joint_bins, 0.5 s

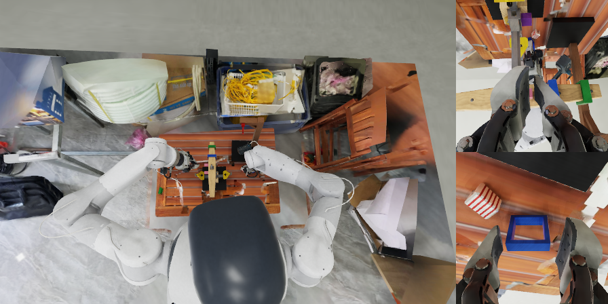R joints -27 -59 -9 -83 -7 37 65, 386 -118 27, 0 0 -100, 36 -93 0, 57. L joints 41 -28 -26 -114 -153 39 51, 359 158 228, 8 -48 -88, 100 8 5, 2. Camera 73 3 1325, 30 1 -95, 4 -100 0

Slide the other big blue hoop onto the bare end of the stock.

125 126 128 132 128 126 125 117 128 128 128 128 128 128 128 35
